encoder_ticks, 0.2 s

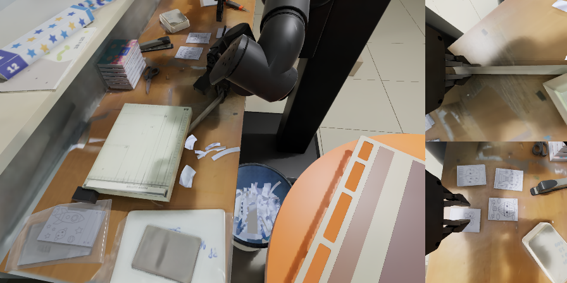R joints 69 -94 -47 -142 -143 28 -61, 243 -236 97, 10 11 -99, 1 -99 -11, 34. L joints -46 81 -99 -156 149 -49 57, 174 213 20, 1 -15 -99, 88 -48 8, 17. Camera 76 841 620, 14 -54 -83, -99 -15 -7
2836,984,1510,429,422,2364,1354,34,1527,2971,918,273,3748,1493,2701,17

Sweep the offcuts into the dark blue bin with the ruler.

2836,984,1510,429,422,2364,1354,34,1495,2975,964,314,3833,1509,2705,11
